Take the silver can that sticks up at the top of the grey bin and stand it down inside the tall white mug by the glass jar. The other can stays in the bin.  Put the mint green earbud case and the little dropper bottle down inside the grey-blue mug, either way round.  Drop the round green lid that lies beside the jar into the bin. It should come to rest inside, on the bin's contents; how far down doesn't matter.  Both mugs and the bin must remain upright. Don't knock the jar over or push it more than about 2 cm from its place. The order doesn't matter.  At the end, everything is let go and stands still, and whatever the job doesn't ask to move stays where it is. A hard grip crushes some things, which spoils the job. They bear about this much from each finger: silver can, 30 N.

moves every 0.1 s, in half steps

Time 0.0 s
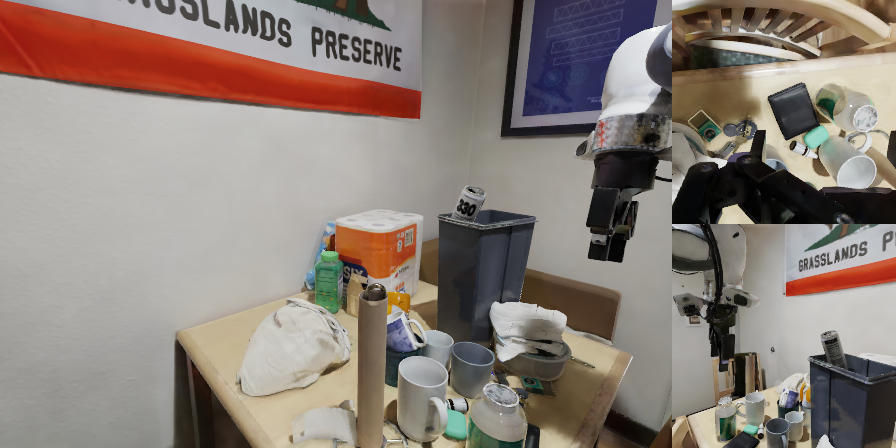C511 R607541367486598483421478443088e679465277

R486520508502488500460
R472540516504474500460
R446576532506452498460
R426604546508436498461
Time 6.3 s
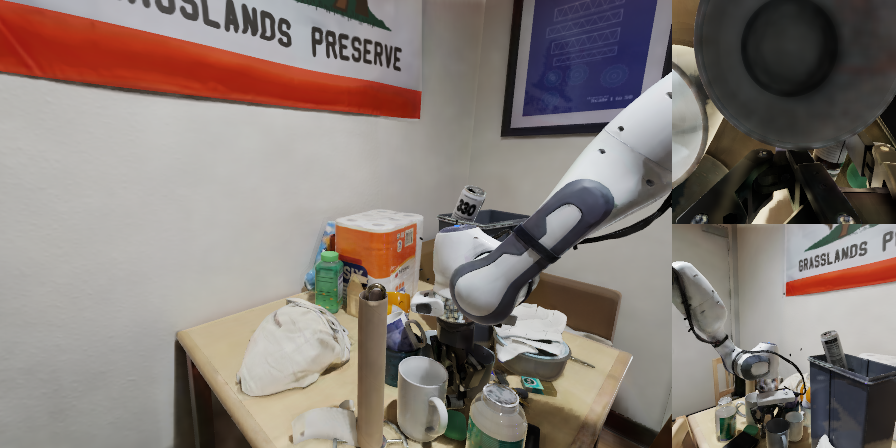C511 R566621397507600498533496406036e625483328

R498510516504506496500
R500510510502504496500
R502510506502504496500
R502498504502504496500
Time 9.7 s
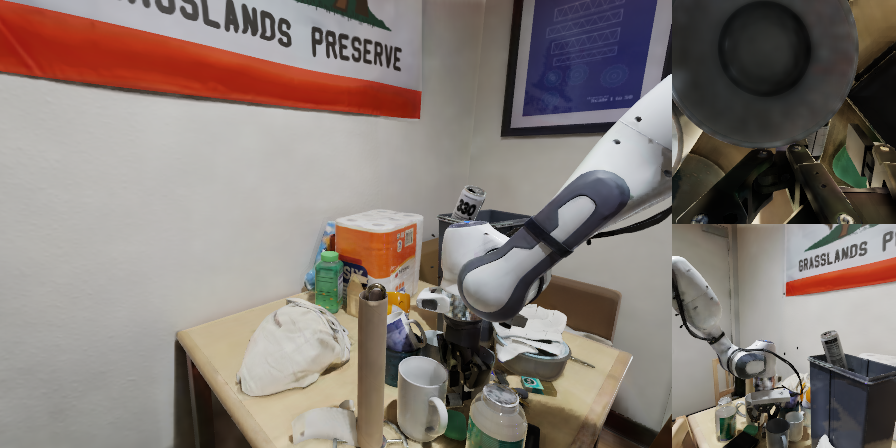C511 R567618393504600497526496403036e627480325

R498500504
R498500504
hold
hold
hold
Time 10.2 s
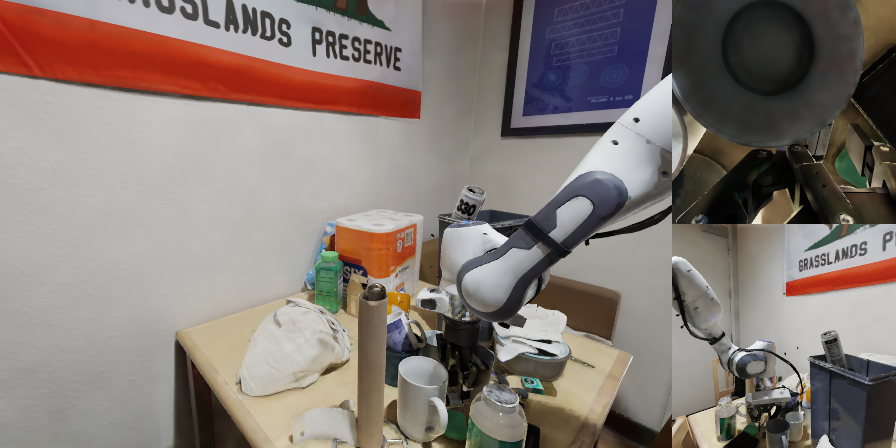C511 R567618394504600498526497403036e626481325

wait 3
R496502502506498498500
R492504508510498496500
R492512508510498496500
R494520508508500498500
R498528506
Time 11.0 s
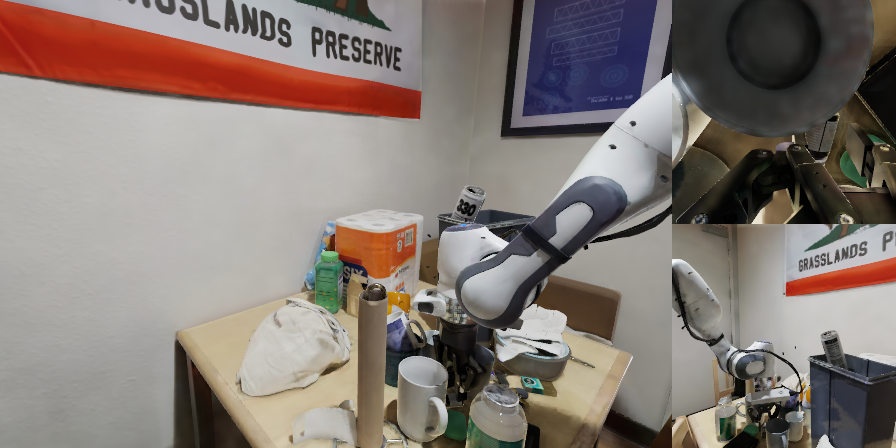C511 R565620394505600500527499404036e625481325

R502530508
R504532506
R504532504
R502522502
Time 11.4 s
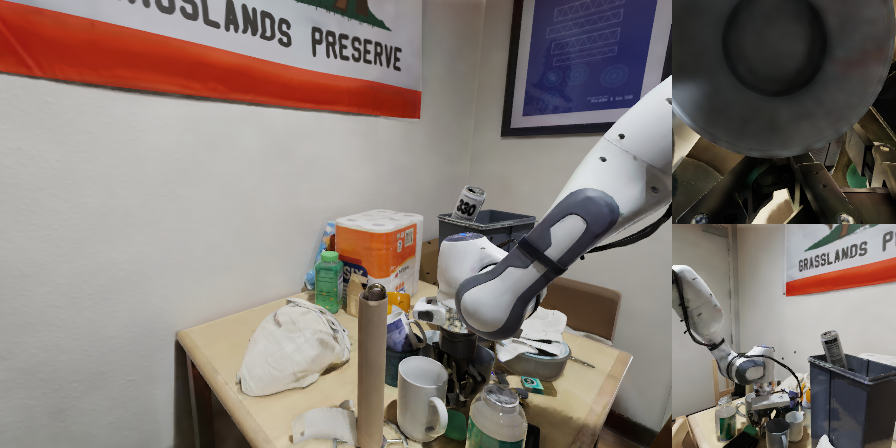C511 R566624394505600501527500404036e623483326

R502512502
R500504502
hold
hold
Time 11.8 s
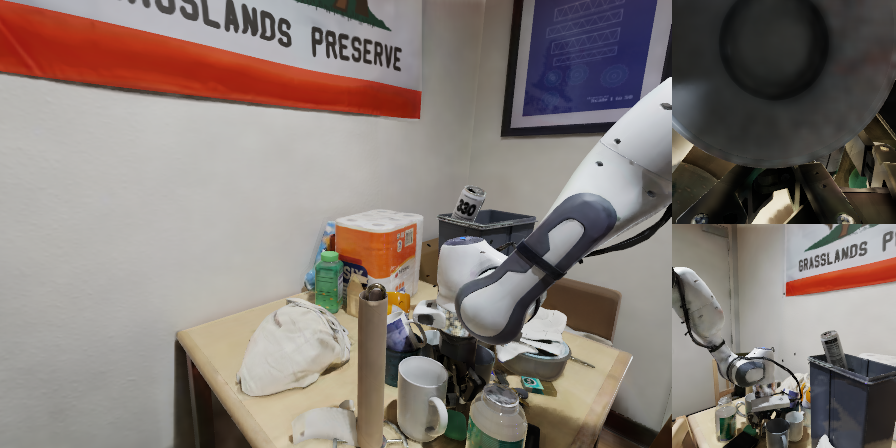C511 R566626394505600501527500404036e623484327

hold
hold
hold
hold
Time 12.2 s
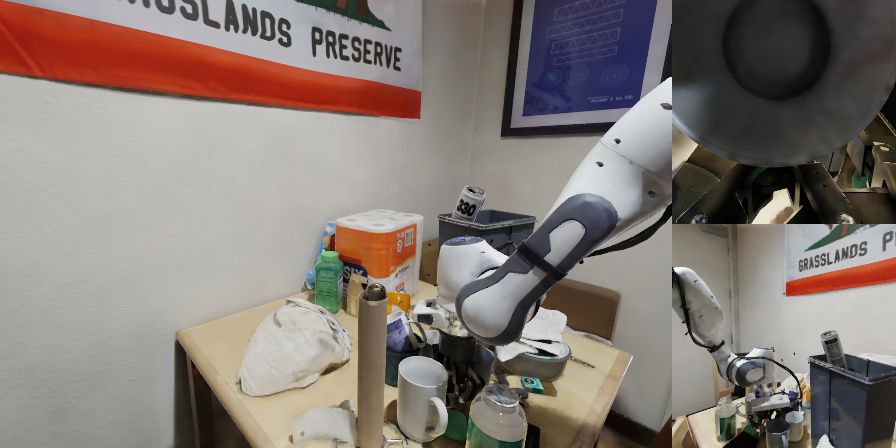C511 R566625395505600502526501404036e623484327

hold
hold
R500500498500500500464
R500500498500500500464
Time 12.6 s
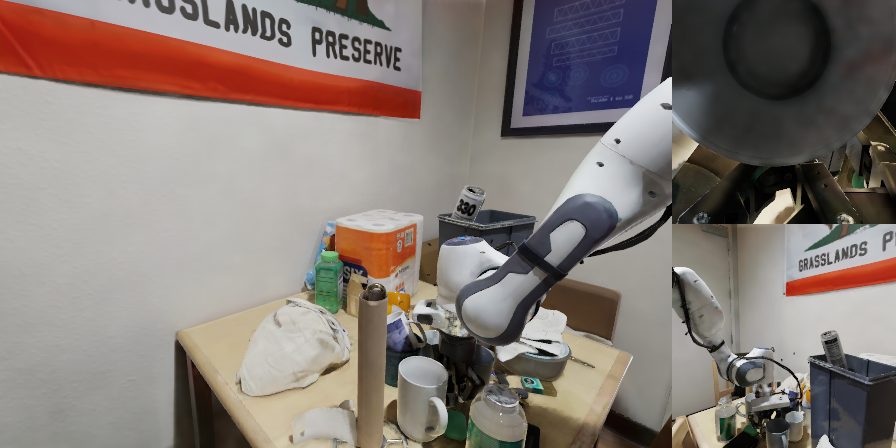C511 R566625395505600502526501404030e623484327

R500500498500500500467
R502500498500500500474
R502500500500500500475
R502500500500500500475
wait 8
R502484498
R502468498
R500442498
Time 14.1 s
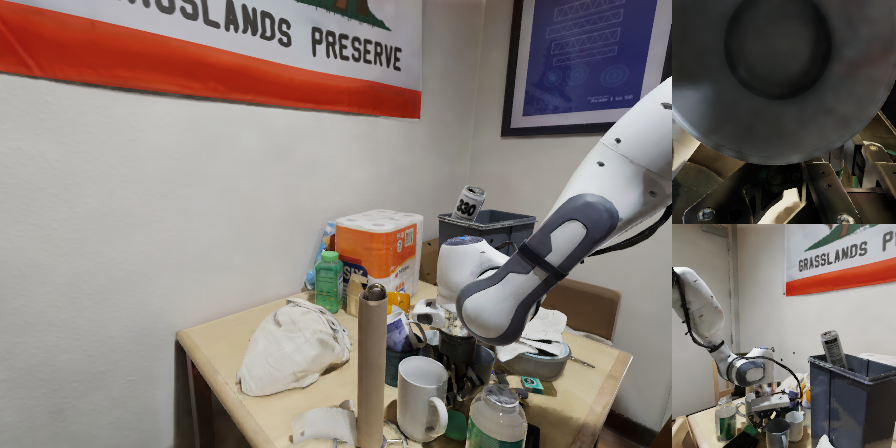C511 R566625395505600503527502404025e623483326

R502416496
R504376494
R508344490
R514320492
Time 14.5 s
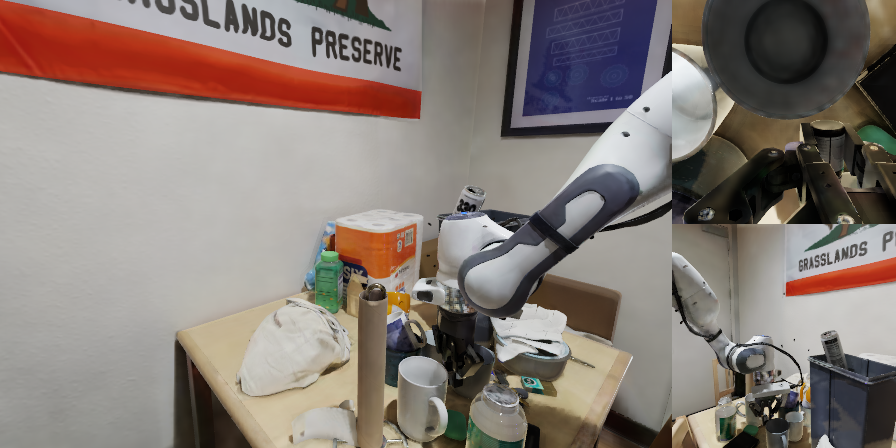C511 R565614396504600504527503404025e627479323

R518308496496500496490
R536330512506492474490
R550358526516484452490
R558420540524478434490
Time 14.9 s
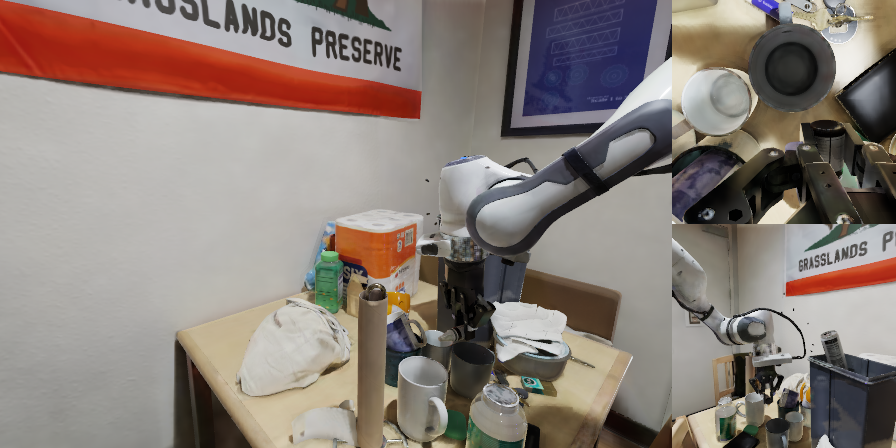C511 R571586399517598510532504405025e636472316

R556472548528476428490
R548514550530474424490
R542536552530474422490
R534542550528476426490
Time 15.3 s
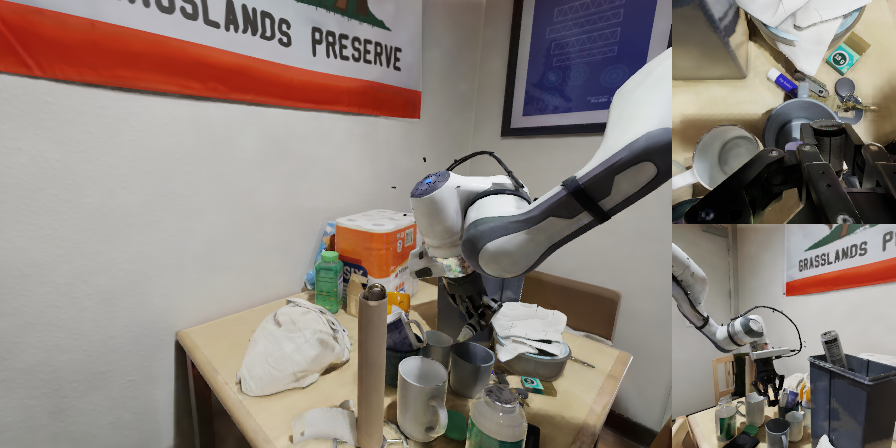C511 R580587405547583530548504412025e629475316

R528540548528480432490
R514522536520488452490
R504504526512496472490
R498488516506500484490
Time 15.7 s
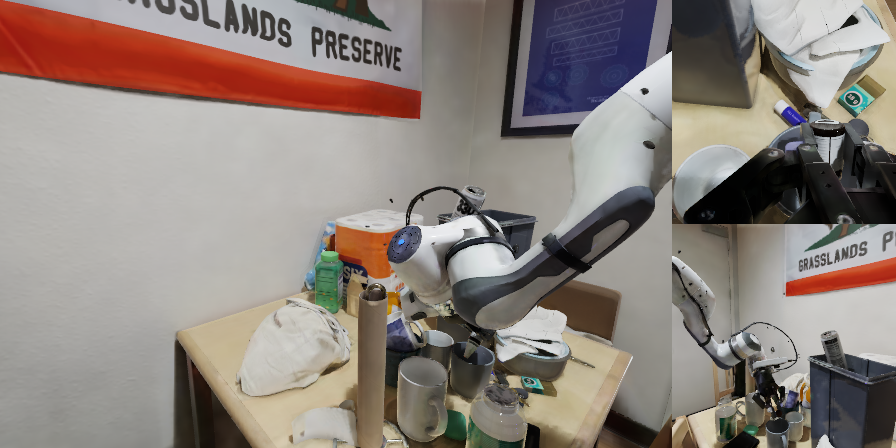C511 R583594409561568541556500417025e620481319

R498476512504502492490
R500474508504504492490
R500478504502504494490
R498484502502502494490
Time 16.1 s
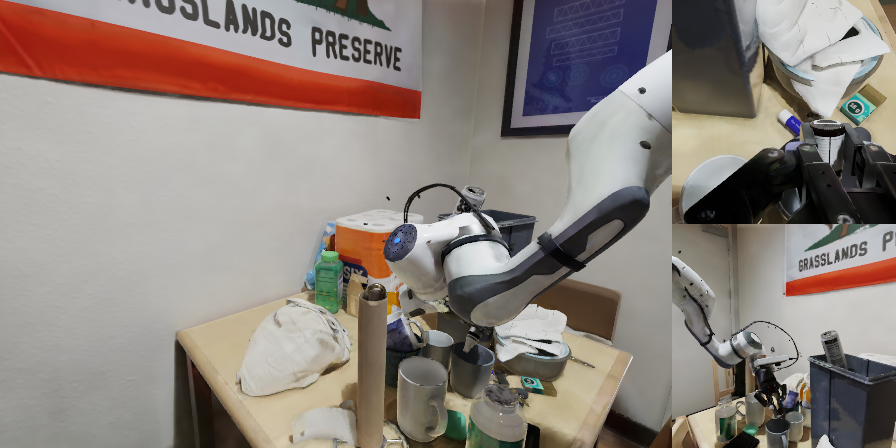C511 R583591410563566542555501416025e619482318

R496494500
hold
R500506498
R502506500
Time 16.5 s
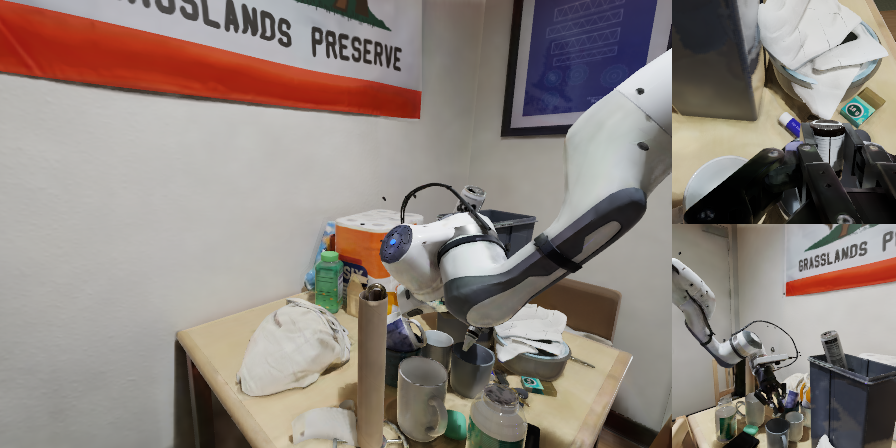C511 R582591410564564542555501416025e618483318

hold
hold
hold
R498500496
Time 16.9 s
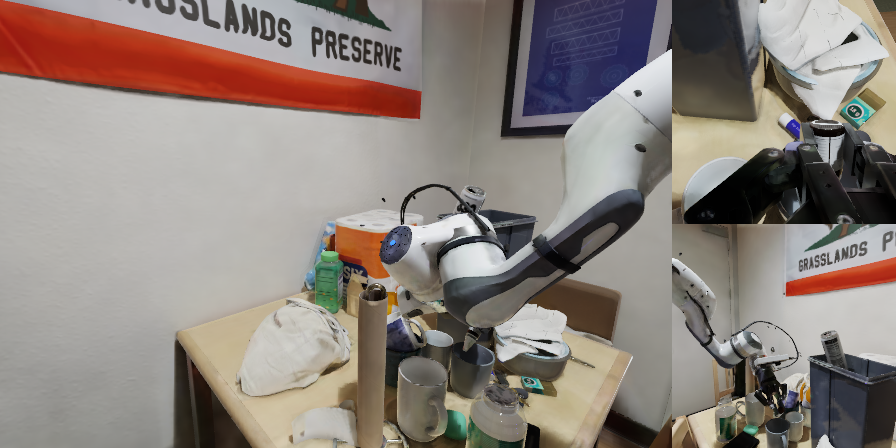C511 R583591411564564542555500416025e618483318

hold
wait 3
R500512500
R500524504
R500536504
